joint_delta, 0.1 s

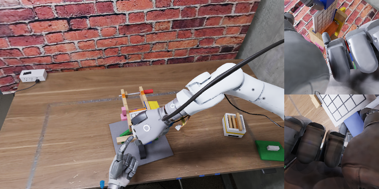R joints 7 -55 -57 -125 -38 57 31, 374 0 244, 46 2 -89, 6 -100 1, 28, tips -57 -147 230, -55 -184 231, -26 -147 133, -5 -150 127, 11 -158 120. L joints 101 0 6 -124 -51 10 -18, 366 61 223, 32 -62 72, 67 -39 -63, 57, tips -80 135 218, -79 203 218, -34 149 119, -14 153 120, 4 157 115. Camera 41 66 873, 64 -10 -76, -15 -99 0

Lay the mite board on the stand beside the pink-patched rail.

R503510498517493507496472i500500500m500500500r500500500l500500500 L500500500500500500500503t500500500i500499500m500500500l500500500
